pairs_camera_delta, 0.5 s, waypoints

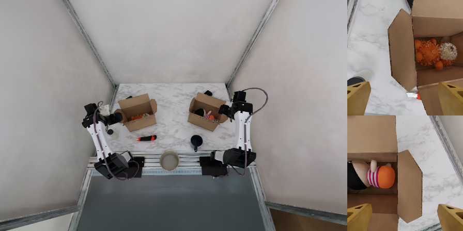R 366 -10 860, 11 12 99, 91 39 -15, 74. L -399 24 857, 7 -5 100, 94 -33 -8, 75. Camera 984, 1 -49 -87

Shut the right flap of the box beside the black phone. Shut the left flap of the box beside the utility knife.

R: position x=+0 y=+0 z=+0 rotation rx=-0.1 ry=+0.1 rz=+0.0 grip=+1 | L: position x=-9 y=-20 z=-2 rotation rx=+4.9 ry=-0.4 rz=+0.1 grip=+1
